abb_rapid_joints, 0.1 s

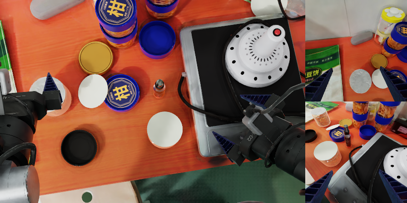R joints 23 -77 24 -141 -1 21 -47, 270 -193 138, 64 48 -60, 61 -79 2, 103. L joints -8 10 6 -137 14 83 92, 442 216 227, 80 -12 -58, -17 -99 -2, 103. Camera 194 5 1026, 17 -4 -99, -25 -97 0
T_ROB_R: MoveAbsJ [22.9,-76.6,24.1,-140.8,-1.2,20.8,-47.2], vmax, fine, tool0;
T_ROB_R: g_MoveTo 103.4;
T_ROB_L: MoveAbsJ [-8.5,9.6,6.3,-137.0,14.2,83.4,92.4], vmax, fine, tool0;
T_ROB_L: g_MoveTo 103.4;

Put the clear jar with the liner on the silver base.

T_ROB_R: MoveAbsJ [-4.7,-76.0,44.6,-141.4,-16.0,35.2,-55.8], vmax, fine, tool0;
